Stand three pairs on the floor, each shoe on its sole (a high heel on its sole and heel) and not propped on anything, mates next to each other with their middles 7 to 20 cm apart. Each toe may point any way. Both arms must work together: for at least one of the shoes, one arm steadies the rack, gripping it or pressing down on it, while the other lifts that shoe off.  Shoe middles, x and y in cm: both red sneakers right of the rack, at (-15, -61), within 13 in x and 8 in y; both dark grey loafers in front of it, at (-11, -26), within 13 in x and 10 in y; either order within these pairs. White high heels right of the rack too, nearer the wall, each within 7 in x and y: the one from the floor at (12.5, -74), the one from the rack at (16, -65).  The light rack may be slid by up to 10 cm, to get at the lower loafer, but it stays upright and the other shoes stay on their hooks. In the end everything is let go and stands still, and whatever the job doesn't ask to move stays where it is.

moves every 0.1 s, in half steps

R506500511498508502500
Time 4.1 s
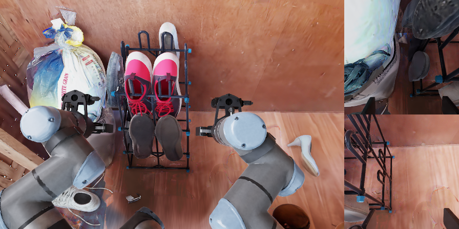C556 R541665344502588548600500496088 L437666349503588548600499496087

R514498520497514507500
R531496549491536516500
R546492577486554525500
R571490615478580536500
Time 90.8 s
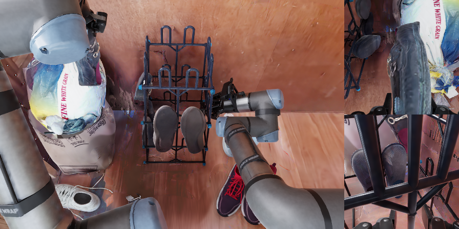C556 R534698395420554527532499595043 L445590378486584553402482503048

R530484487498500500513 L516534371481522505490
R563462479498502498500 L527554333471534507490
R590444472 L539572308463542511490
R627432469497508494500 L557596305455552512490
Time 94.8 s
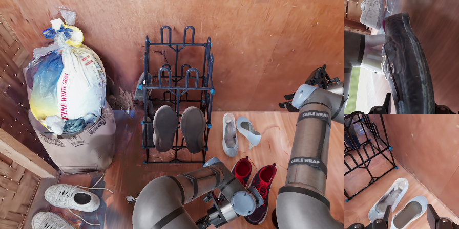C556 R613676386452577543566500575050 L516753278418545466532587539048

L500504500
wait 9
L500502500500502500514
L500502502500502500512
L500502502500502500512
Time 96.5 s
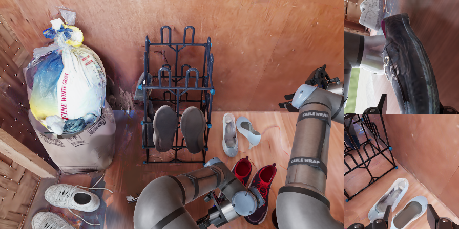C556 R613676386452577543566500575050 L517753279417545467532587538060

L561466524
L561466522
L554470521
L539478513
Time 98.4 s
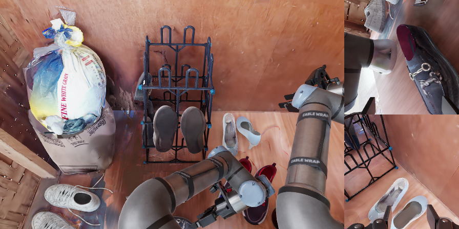C556 R613676386452577543566500575050 L523739284421552468536582544087

L410312540536490465500
L404304543538490463500
L399302550538490461500
L398302555538488461500
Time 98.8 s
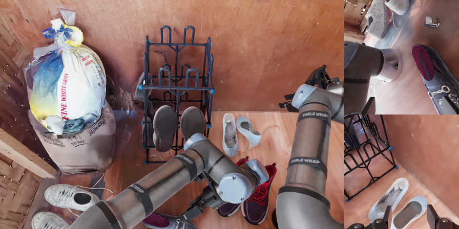C556 R613676386452577543566500575050 L511713290433570475547566559087

L395304563538488461500
L395306570536488461500
L394310578536486461500
L391312584534486461500
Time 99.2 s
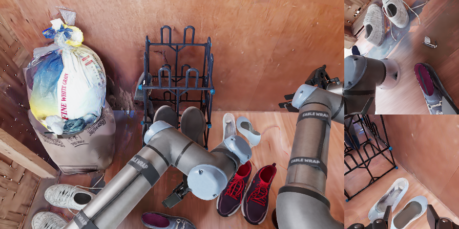C556 R613676386452577543566500575050 L500692297445581482552550569087

L391316593532486462500
L390320599532486462500
L389324605530486462500
L387328609530486462500
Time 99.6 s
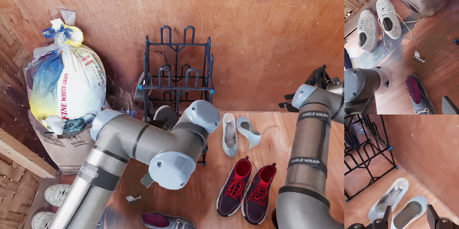C556 R613676386452577543566500575050 L486668311462592492555530578087

L388330613528484463500
L389330617528484463500
L389332619528484461500
L390334623528484461500
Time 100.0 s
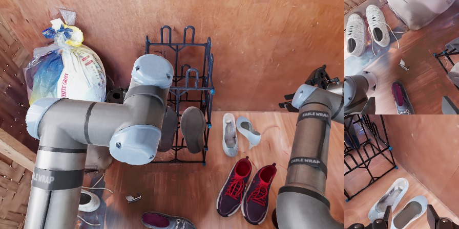C556 R613676386452577543566500575050 L473647325478598500553512584087

L397346638529484458500
L403358653529484458500
L424392676529484456500
L442422697527482457500
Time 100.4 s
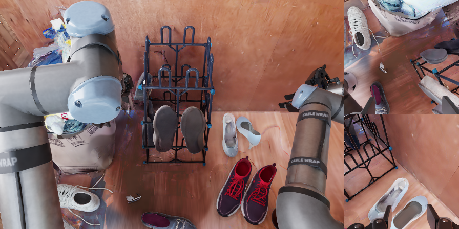C556 R613676386452577543566500575050 L463632341493599509548495588087

L470470710525484457500
L494506718521484460500
L515538719517486460500
L530560716516486463500
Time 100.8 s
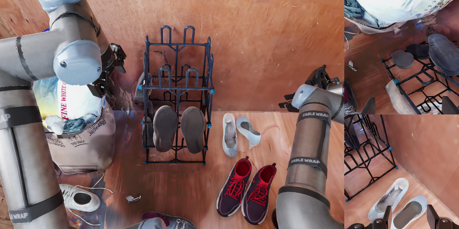C556 R613676386452577543566500575050 L460629366510598519539479589087

L538578702514488467500
L544590687513490469500
L545602650508492478500
L543610618505494483500
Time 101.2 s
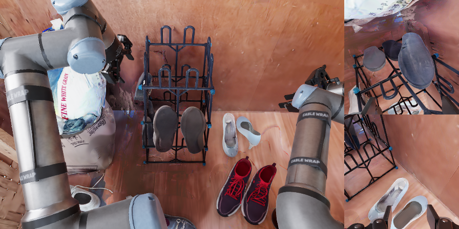C556 R613676386452577543566500575050 L465640392523594526531468590087

L535596581502496489500
L528582552501498494500
L517556529
L511534516
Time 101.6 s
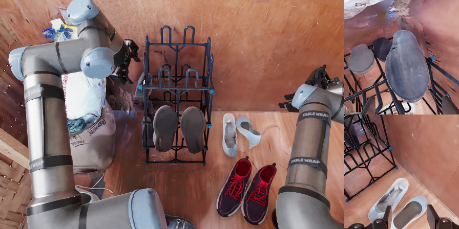C556 R613676386452577543566500575050 L469650400526593527528466590087

L505518507
L503510504
L500506502
hold
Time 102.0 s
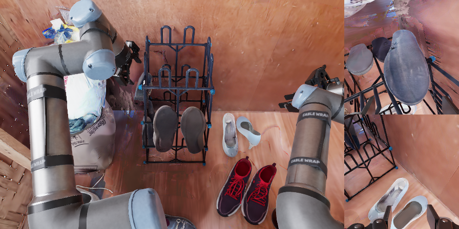C556 R613676386452577543566500575050 L470651400526593527528466590087

hold
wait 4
L503510504502502500500
L506520509
L511536516502506500500
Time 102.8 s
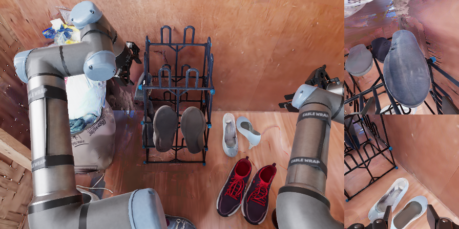C556 R613676386452577543566500575050 L470653401526593527529466590087

L514548522502508500500
L516554522502510500500
L516554522502508500500
L513550518500506500500
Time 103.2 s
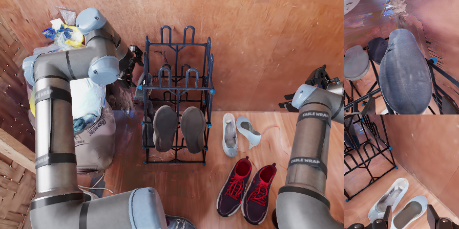C556 R613676386452577543566500575050 L471659403527592527532465588087

L513544516
L513540514
L512538512
L512536510
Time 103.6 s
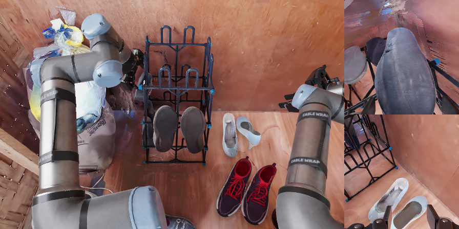C556 R613676386452577543566500575050 L473663405528592526533465588087

L510534508
L507528507
L505522505
L505514503
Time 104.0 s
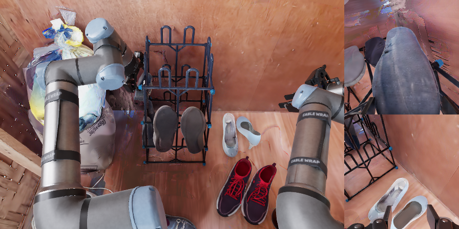C556 R613676386452577543566500575050 L474667406528592526533465588088

L503510504
L502506502
L502504502
L502502502500500500460
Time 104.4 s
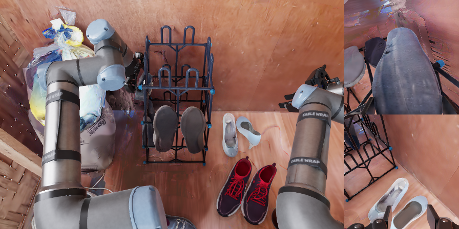C556 R613676386452577543566500575050 L474668406528592526533465588088

L500502500500500500460
L500500500500500500460
hold
L500500500500500500460
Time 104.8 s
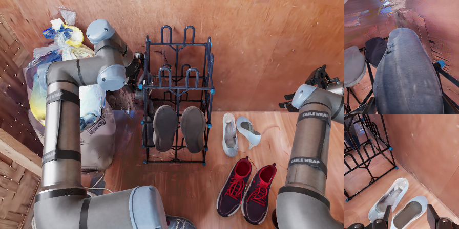C556 R613676386452577543566500575050 L474668406528592526533465588085

L500500500500500500460
L502490500498498498460
L504478499496496499490
L506462499495496497490
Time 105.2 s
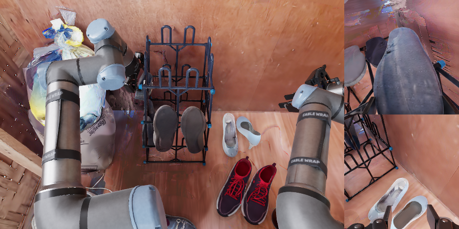C556 R613676386452577543566500575050 L474668406528593526532466588085

L506448499497496494490
L504438499498496490490
L502434500500496486490
L496432499498494480490
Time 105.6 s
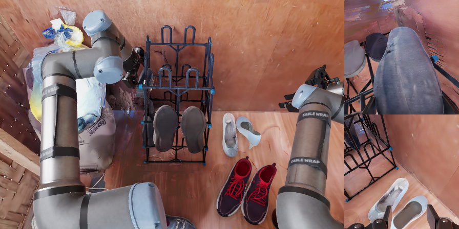C556 R613676386452577543566500575050 L475662406530592525530466589085

L489432496500494476490
L487432494502492475490
L484432493504492475490
L484430493504492479490
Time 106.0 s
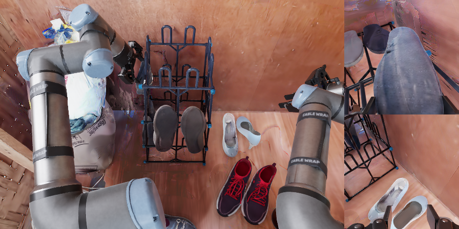C556 R613676386452577543566500575050 L474654406539588525523464590085

L486428490505494485490
L486428492504496489490
L487428494503496493490
L489434496
